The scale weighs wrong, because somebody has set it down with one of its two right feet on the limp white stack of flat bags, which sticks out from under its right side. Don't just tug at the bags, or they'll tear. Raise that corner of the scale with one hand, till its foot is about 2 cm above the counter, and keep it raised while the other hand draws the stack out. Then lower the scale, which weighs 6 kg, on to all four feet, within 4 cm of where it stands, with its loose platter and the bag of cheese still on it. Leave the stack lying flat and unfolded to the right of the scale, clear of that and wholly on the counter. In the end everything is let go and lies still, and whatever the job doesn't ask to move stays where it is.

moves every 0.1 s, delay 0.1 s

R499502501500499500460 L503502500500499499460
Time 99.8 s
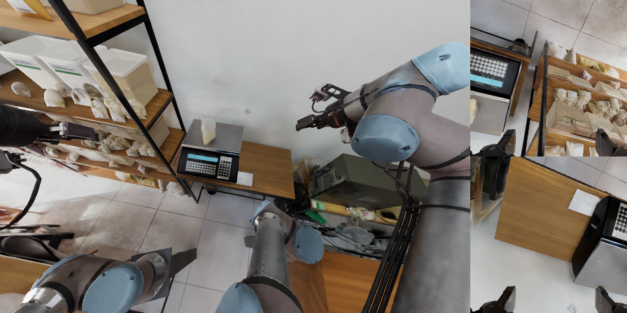C557 R576589342491588546402500482088 L397585310492587549401500484088

R498505501499498501460 L507505501500499498460
R496512504499494502460 L517512502499496496460
R493518506498491503490 L526519504498495494490
R489528509497486504460 L539529506497491490471
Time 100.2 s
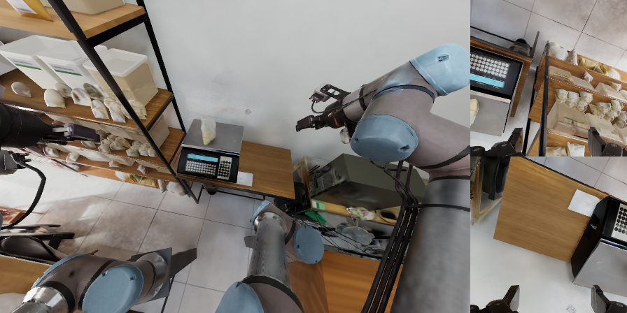C557 R576590343489588546402499479065 L399587311493587548402502482060

R487536511496482505460 L550538507496489488485
R483546514496477507460 L564548509495485484500
R480553516495474509460 L575556510494483482500
R478559518496471510460 L583562511493481480500
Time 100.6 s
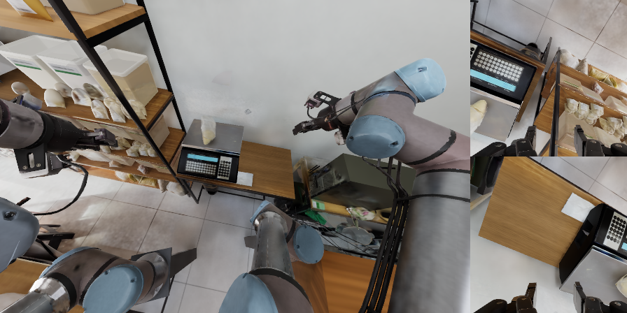C557 R573599346478589540407494464034 L412596313498589545405512472045

R477562519496469511467 L588566511492480480500
R476564519497468512482 L591568511491479479500
R475565519498468513492 L592568511491478480500
R475565519500468514494 L593569511490478480500
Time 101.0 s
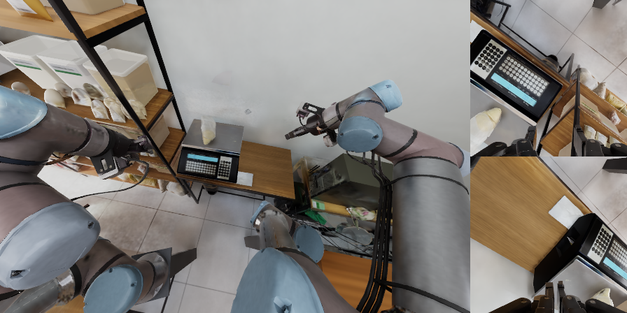C557 R567614351461587529420484442003 L433612316506592539414525455045

R475565519501469515500 L593569510489478480500
R475565519502469516500 L594569510488478481500
R475565520502469516500 L594569510487477481500
R475565520503470517500 L594569510487477481500
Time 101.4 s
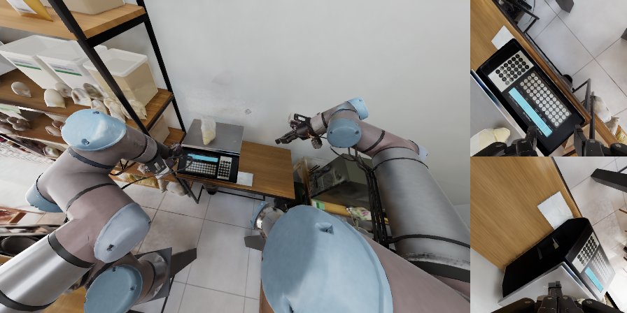C557 R561630355444581517441476423000 L455629319515593533429533438045

R475565520504470517500 L593569510486477482500
R476565520505471518500 L593569510486477482500
R476564520506472519500 L593569510485477483500
R476564520507472520500 L593569510484478483500
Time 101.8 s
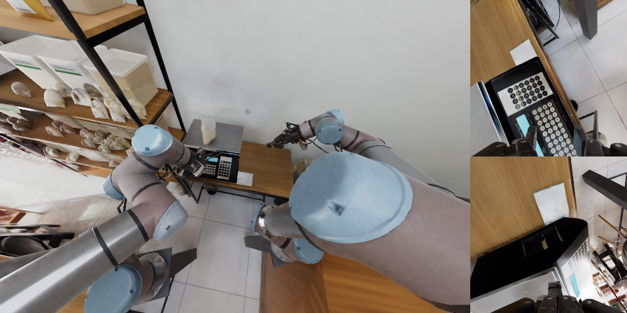C557 R556646360430572504466472410000 L478645322524594526448535422045

R476564520507473521500 L593569511484478484500
R476564520508474522500 L593570511483478485500
R476565520508474523500 L593569512483477485500
R476565520509475524500 L593569512482477485500
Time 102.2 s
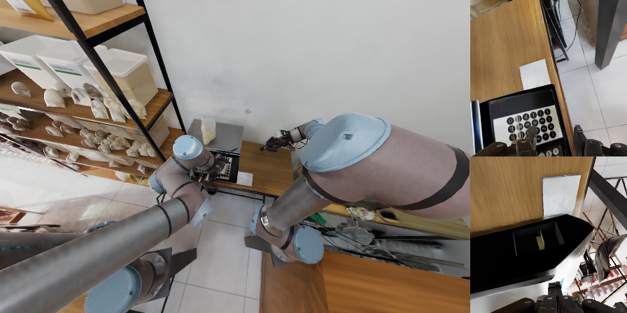C557 R550661365420559490492473404001 L500662324532593518468528410045

R476565520509476524500 L593569512481477486500
R476565520510477525500 L592569512480478486500
R476565520510479526500 L592569512480478487500
R478561519510481525500 L586566511480479488500
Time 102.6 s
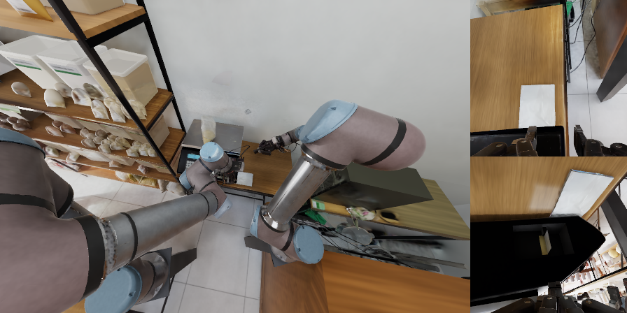C557 R545677370413543477516482403000 L522678327540591510489516402045

R479558518509483524500 L580562511481481489500
R482550515508486521500 L568554509483484491500
R485543513507488518500 L558546508486486492500
R488532510505491514500 L544535506489490494500
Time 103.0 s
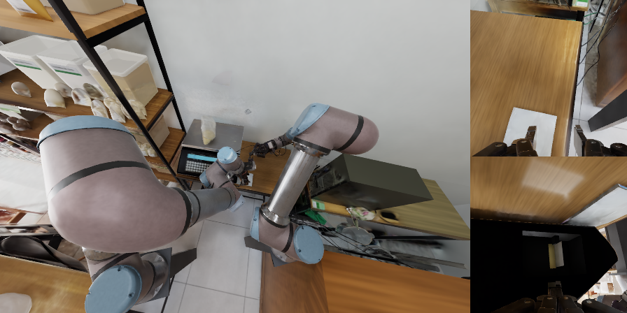C557 R540690374410528467532494406000 L541693330547588503505501400045

R491524507504494510500 L533526504492492496500
R494515505502496506500 L521516503495495497500
R496509503501498504500 L513509502497497499500
R498505502 L507505501
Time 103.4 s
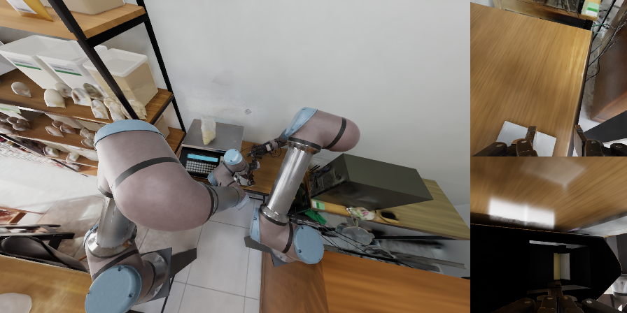C557 R538695376409521464537499407001 L548698331549587501512494401045

R499503501 L504502500
L503501500
hold
hold
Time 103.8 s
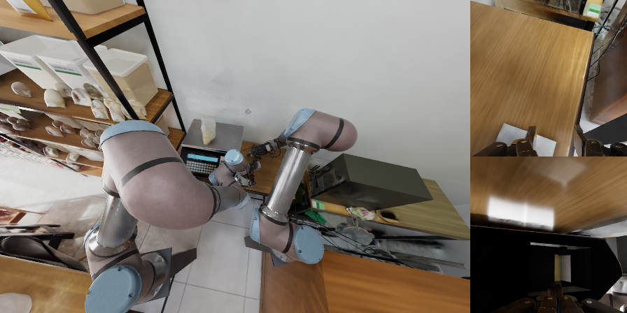C557 R538696376409520463537500407001 L549699331549587501512494401045

hold
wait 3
R492502498
R485504496
R476506494
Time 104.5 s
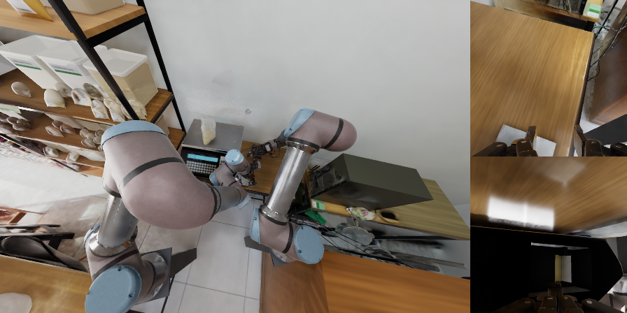C557 R537696376409520463538500407001 L549699331549587501512494401045

R469507493
R466505492 L499501500
R465502492
R469498493 L499502500
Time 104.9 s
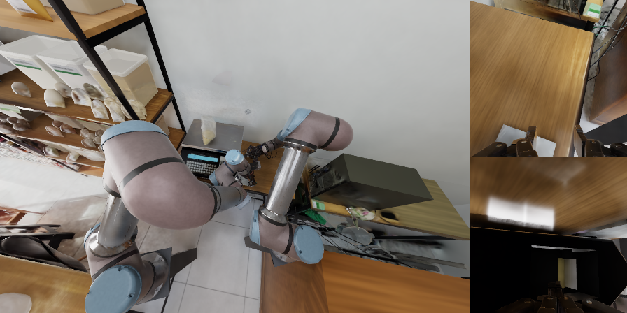C557 R529698374409520463538500407001 L549699331549587501512494401045

R474496495 L498502500
R482494496 L498503499
R489493498 L498504499
R494492499 L498505500501499501500
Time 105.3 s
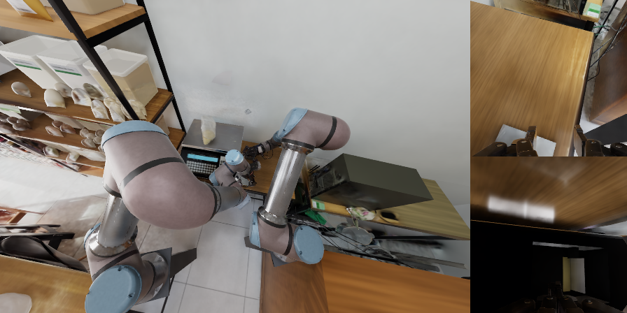C557 R524697373409520463538500407001 L549699331549587501512494401045

R497492500 L498506500
R498492500 L497507500
R499492500500500499500 L497508499501498501500
R499493500 L497509499
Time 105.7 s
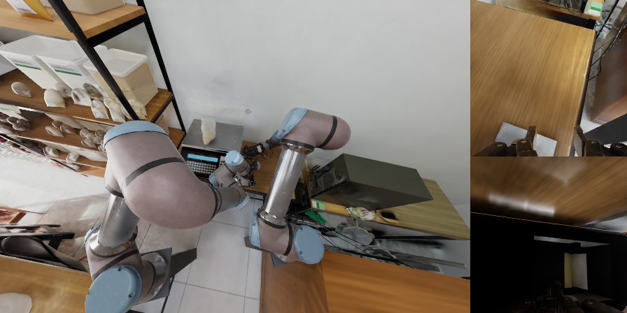C557 R523696373409520463538500407001 L548701331549587502513495401045

R499493500500500498500 L497510499501498501500
R499493500 L496511498501497502500
R498492500500500497500 L496513498501497502500
R498490500 L496514498501497502500
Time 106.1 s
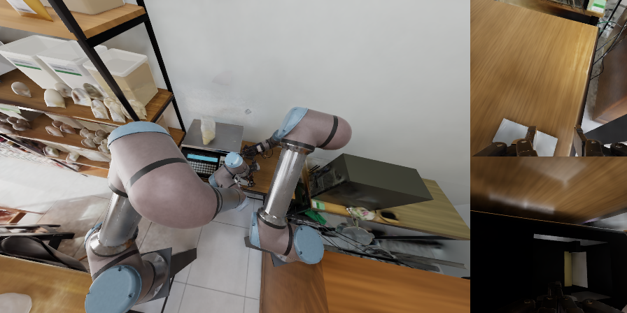C557 R523695373410521463538499407001 L547703331548588503515496401045

R497490500 L495514498501497502500
R497489500500500497500 L495515499501497502500
R497489500 L495516499502497502500
R497489500 L495517499502497502500
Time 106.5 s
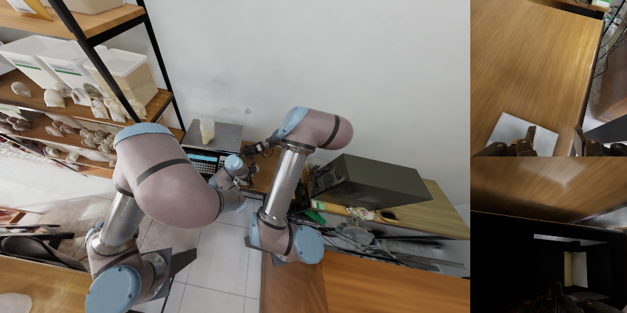C557 R522693373410523463537498407001 L546706330546588505517497402045

R497489500500500497500 L495517498502497502500
R497490500 L495517498502497503500
R497490500 L494517498502497503500
R498492500 L495517499502497503500
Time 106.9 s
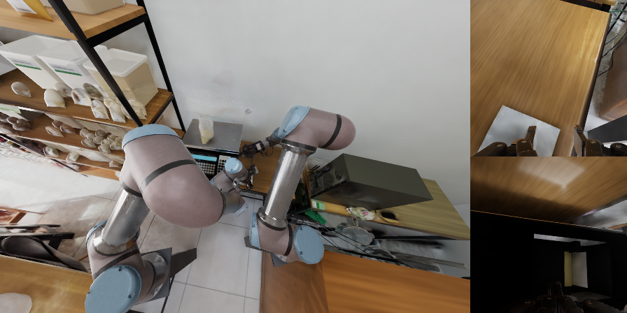C557 R522691373410525463537497407001 L545710330545589508520499402045

R498494500 L495517499502497502500
R499495500 L496516499502497502500
R499496500 L496515499501497502500
R499496500 L497513499501498502460
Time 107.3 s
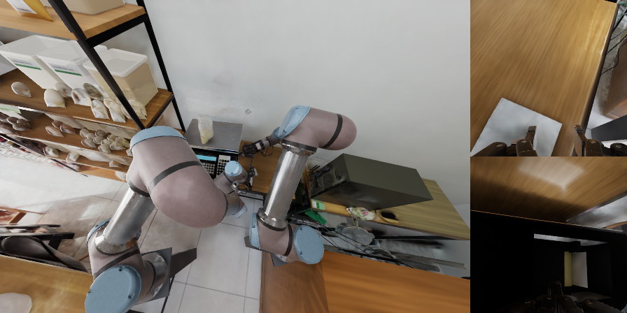C557 R521690373411526463537497407001 L544714330543590511522501402045

R499497500 L498512499501498502460
R499497500 L499509499501499501460
R499497500 L499506499
R499497500 L500503500500499500470
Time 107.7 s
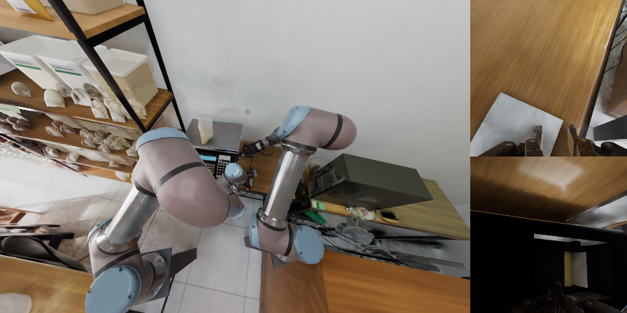C557 R521690373411526463537497407001 L543717330542590512523502403016

R499497500 L500502500500500500485
R499497500 L500501500500500500493
R499497500
R499497500
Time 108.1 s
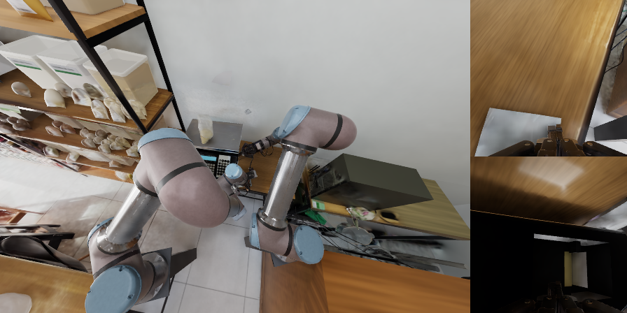C557 R521690373411526463537497407001 L543717330542590512523502403001

R499497500
R499497500
R499497500
R499497500
R499497500
R499497500
R499497500 L500500500501501500540
R499497500 L500500500502503501540
R499497500 L500499500502504501540
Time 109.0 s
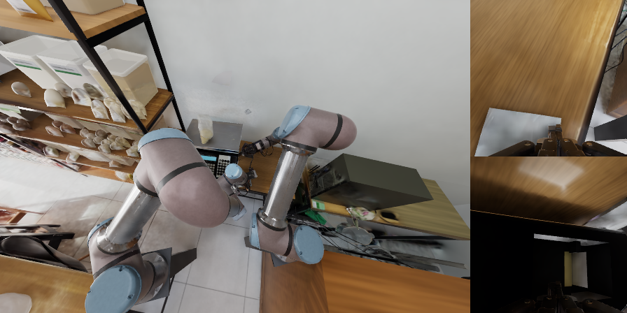C557 R521690373411526463537497407001 L543717330542590512523503403001

R499497500 L500500499503505501540
R499497500 L500500499502504501530
R499497500 L500500499502503501515
R499497500 L500501500
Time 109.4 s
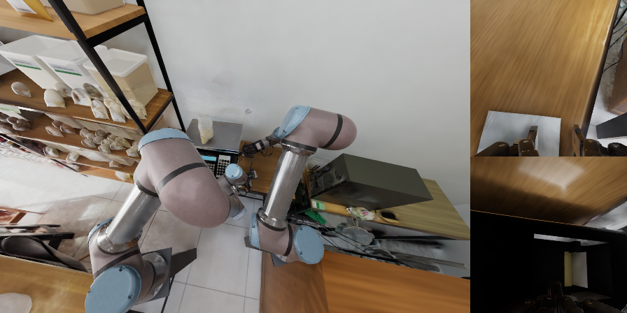C557 R521690373411526463537497407001 L544717330541590512519505402041

R499497500 L500502500
R499497500 L500502500500501500460
R499497500 L500503500500500500460
R499497500 L499503500499500500460
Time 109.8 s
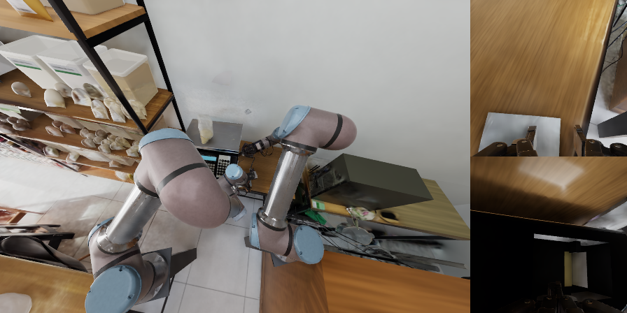C557 R521690373411526463537497407001 L544717330541590513518506402044

R499497500 L500503500
R499497500 L500502500499500500470
R499497500 L500501500500500500485
R499497500 L499501501500499500492
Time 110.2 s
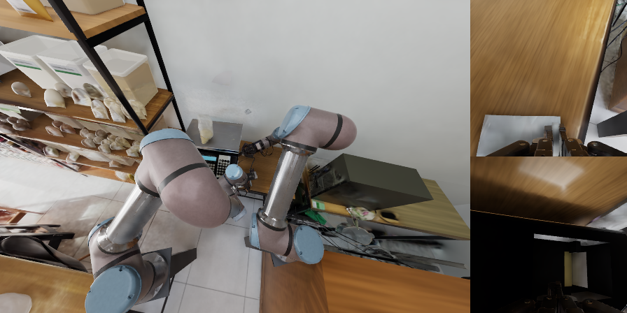C557 R521690373411526463537497407001 L544718330541590512518505402009

R499497500 L499501501500499500492
R499497500 L499501501500499500492
R499497500
R499497500
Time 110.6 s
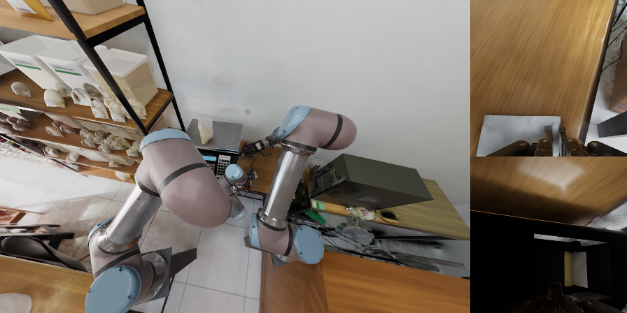C557 R521690373411526463537497407001 L544718330541590513518505402009

R499497500
R499497500
R499497500
R499497500
R499497500 L502500500
R499497500 L505500501
R499497500 L512499504
R499497500 L520498506
R499497500 L530498510500503500492
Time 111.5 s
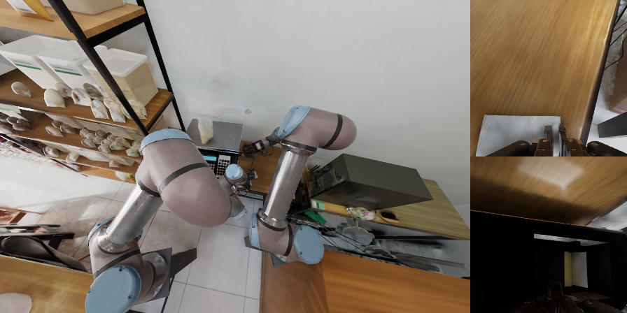C557 R521690373411526463537497407001 L545718331541590513519505402009

R499497500 L538497513500506500492
R499497500 L544497515500514499492
R499497500 L549497516500521499492
R499497500 L548498516500527499492
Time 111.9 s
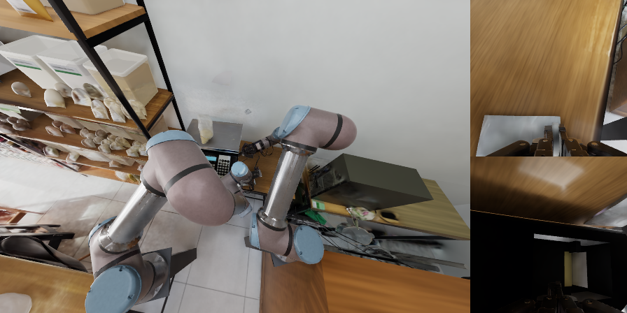C557 R521690373411526463537497407001 L554718334542590510512505401009

R499497500 L545498517500532499492
R499497500 L541498515500535500492
R499497500 L538498514500536500492
R499497500 L534498512500537500492
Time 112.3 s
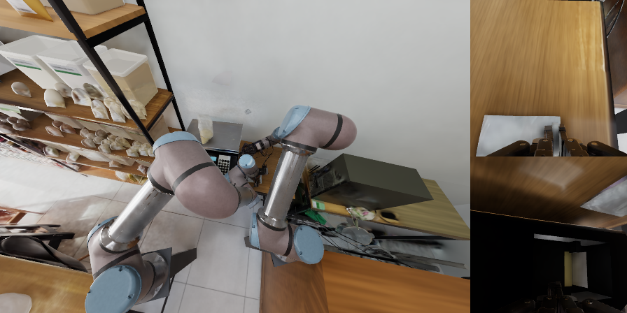C557 R521690373411526463537497407001 L564718337542591498485505401009

R499497500 L531498511500536499492
R499497500 L526498509500533499492
R499497500 L522498508500530499492
R500498500 L517498506500523499492
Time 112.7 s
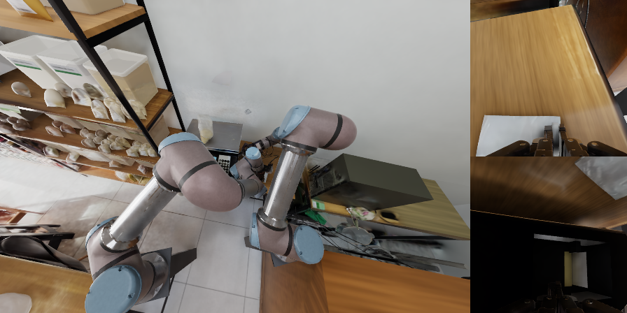C557 R521690373411526463537497407001 L571718340540590486457505410009

R500499500 L513498504500517499492
R501502500 L509498503500511499492
R502504500500500502500 L506498502500507500492
R503506500 L504498501500504500492
